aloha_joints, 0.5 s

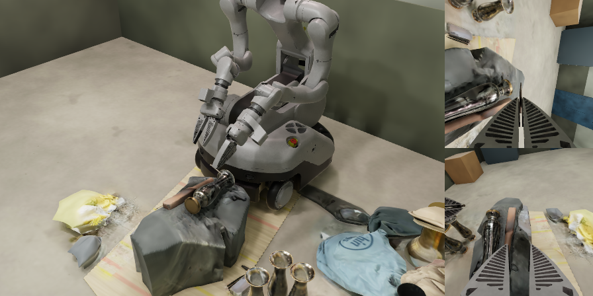R joints -65 0 -25 -137 39 -68 -50, 470 -1 427, 71 17 -68, 9 -98 -16, 40. L joints 64 -3 3 -127 -92 -5 58, 579 188 460, 82 -6 -57, 57 11 81, 5. Camera 1588 1107 1470, -62 -55 -56, -66 75 0
[1.125, -0.050, 0.056, -2.225, -1.605, -0.087, 1.009, 0.04, -1.134, 0.007, -0.436, -2.387, 0.687, -1.182, -0.865, 0.33]

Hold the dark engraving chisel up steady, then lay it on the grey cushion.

[1.125, -0.050, 0.056, -2.225, -1.605, -0.087, 1.009, 0.01, -1.163, -0.001, -0.425, -2.442, 0.711, -1.212, -0.888, 0.34]
